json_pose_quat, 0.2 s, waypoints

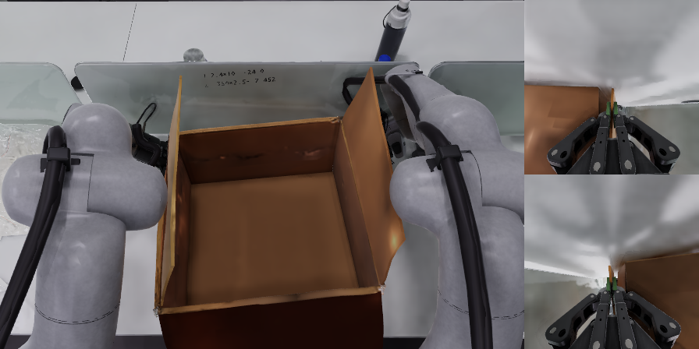R 613 -167 56, -11 81 -58, -99 -3 15, 7. L 582 215 43, -9 -79 -61, 99 2 -16, 9. Camera 1 1 1067, 48 1 -88, 0 -100 -1
{"right": {"position": [0.613, -0.167, 0.056], "rotation": [0.267, -0.614, 0.643, 0.371], "gripper": 0.007}, "left": {"position": [0.582, 0.215, 0.043], "rotation": [0.261, 0.603, 0.663, -0.358], "gripper": 0.009}}

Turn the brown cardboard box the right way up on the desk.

{"right": {"position": [0.621, -0.174, 0.042], "rotation": [0.287, -0.630, 0.634, 0.344], "gripper": 0.000}, "left": {"position": [0.606, 0.211, 0.036], "rotation": [0.296, 0.611, 0.654, -0.334], "gripper": 0.000}}
